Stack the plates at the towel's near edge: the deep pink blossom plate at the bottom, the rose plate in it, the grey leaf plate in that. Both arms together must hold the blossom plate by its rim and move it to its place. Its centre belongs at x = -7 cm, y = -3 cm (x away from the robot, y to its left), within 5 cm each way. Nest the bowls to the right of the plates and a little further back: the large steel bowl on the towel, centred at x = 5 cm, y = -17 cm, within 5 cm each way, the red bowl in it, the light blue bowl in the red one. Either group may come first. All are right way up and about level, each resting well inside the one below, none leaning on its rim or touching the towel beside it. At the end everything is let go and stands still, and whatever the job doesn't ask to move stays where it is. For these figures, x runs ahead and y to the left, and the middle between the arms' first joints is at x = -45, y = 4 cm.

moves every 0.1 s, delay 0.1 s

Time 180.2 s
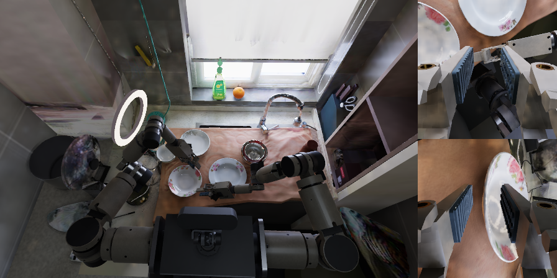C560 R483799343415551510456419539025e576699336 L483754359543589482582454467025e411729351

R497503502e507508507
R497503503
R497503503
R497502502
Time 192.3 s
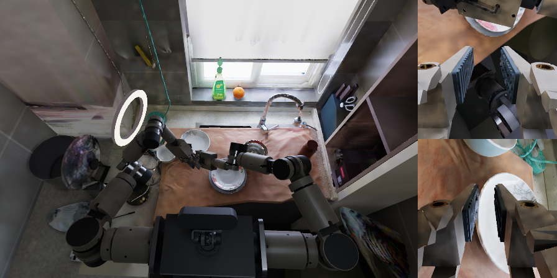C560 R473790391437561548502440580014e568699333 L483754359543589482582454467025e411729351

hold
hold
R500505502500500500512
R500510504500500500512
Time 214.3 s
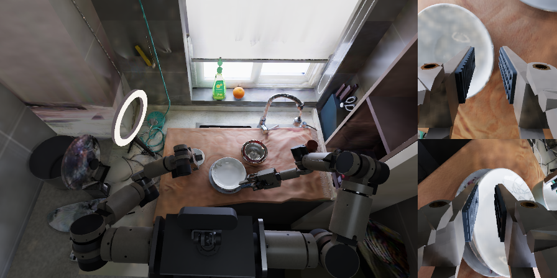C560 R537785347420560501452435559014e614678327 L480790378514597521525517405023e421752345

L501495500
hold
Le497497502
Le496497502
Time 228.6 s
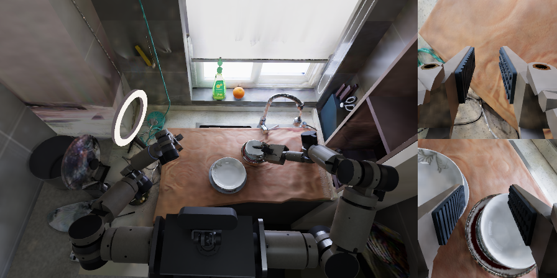C560 R551769387438565544542480589039e606666315 L456776399505593535563524426023e411745349

hold
hold
hold
hold
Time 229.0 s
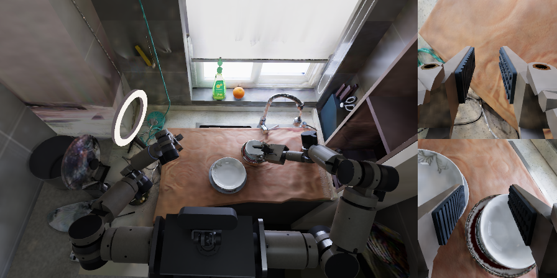C560 R551769387438565544542480589039e606666315 L456776399505593535563524426023e411745349

hold
hold
hold
hold
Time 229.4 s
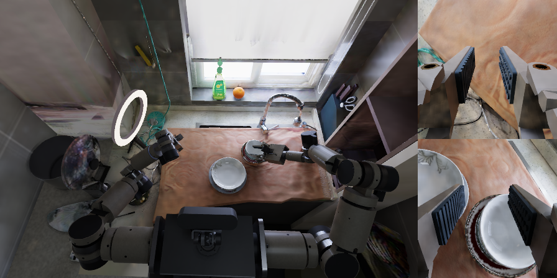C560 R551769387438565544542480589039e606666315 L456776399505593535563524426023e411745349

hold
hold
hold
hold
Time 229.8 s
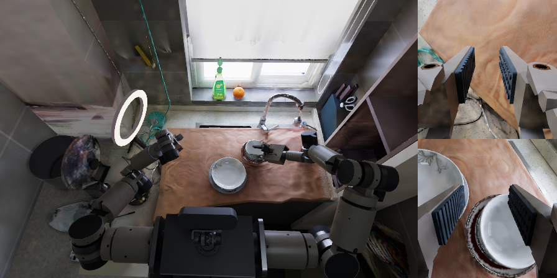C560 R552769387438565544542480589039e606666315 L456776399505593535563524426023e411745349

done
